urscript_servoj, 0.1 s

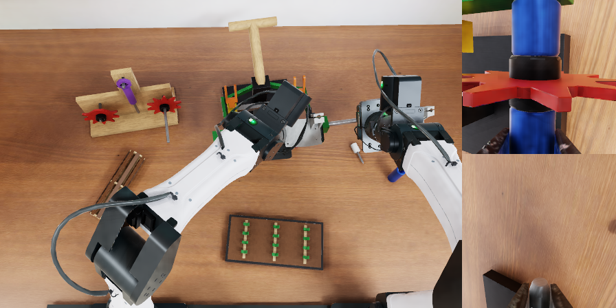R joints 1 91 61 -26 0 85, 406 -235 127, 57 1 -82, -82 -11 -57, 10. L joints -40 109 86 -36 -7 48, 379 -47 130, 47 -24 -85, -88 -12 -45, 22. Camera 25 41 881, 37 2 -93, 0 -100 -2
servoj([0.0247, 1.5924, 1.0726, -0.4494, 0.0046, 1.4916]) # right
rq_move(228) # right
servoj([-0.7019, 1.9045, 1.4999, -0.6289, -0.1291, 0.8320]) # left
rq_move(194) # left

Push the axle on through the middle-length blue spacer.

servoj([0.0182, 1.5898, 1.0803, -0.4540, 0.0187, 1.4878]) # right
rq_move(139) # right
servoj([-0.6988, 1.9027, 1.4896, -0.6229, -0.1206, 0.8313]) # left
rq_move(147) # left
